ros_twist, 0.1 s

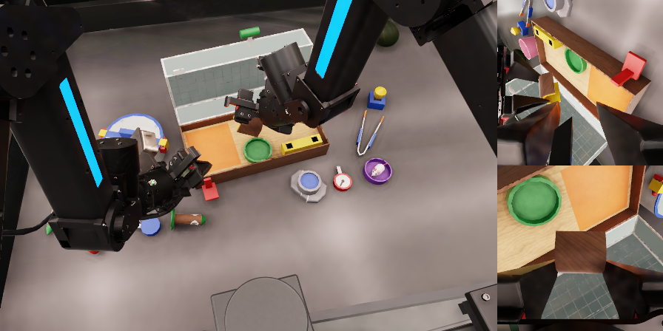R 453 -71 120, 53 31 -79, 16 88 46, 46. L 345 52 139, 46 -64 -61, -8 66 -75, 38. Camera 32 38 713, 47 -11 -88, -24 -97 0

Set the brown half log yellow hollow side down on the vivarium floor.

right_twist: {linear: {x: 0.052, y: -0.001, z: -0.034}, angular: {x: -0.61, y: -0.30, z: 0.20}}
right_gripper: {position: 0.000}
left_twist: {linear: {x: -0.018, y: 0.034, z: -0.026}, angular: {x: 0.21, y: 0.40, z: 0.52}}
left_gripper: {position: 0.036}
